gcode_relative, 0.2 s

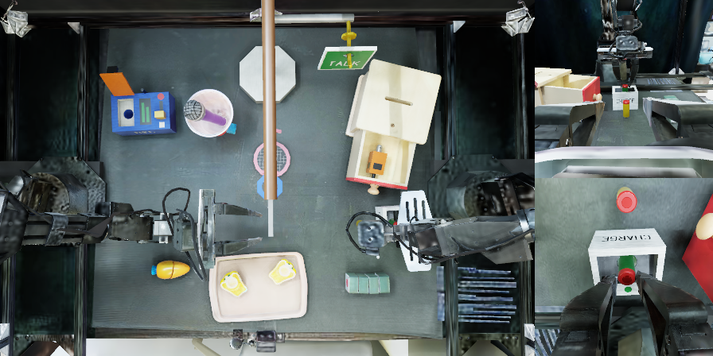R -55 -286 75, -1 1 -100, 100 5 0, 16. L -49 20 157, -1 -100 -1, -100 1 -1, 37. Camera 19 -3 861, 4 0 -100, 0 -100 0

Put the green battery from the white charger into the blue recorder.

T1 G91 G1 X0.3 Y-0.2 Z9.4 A0.0 B0.0 C0.0 S9.5
T2 G91 G1 X0.0 Y0.0 Z0.0 A0.0 B0.0 C0.0 S38.0
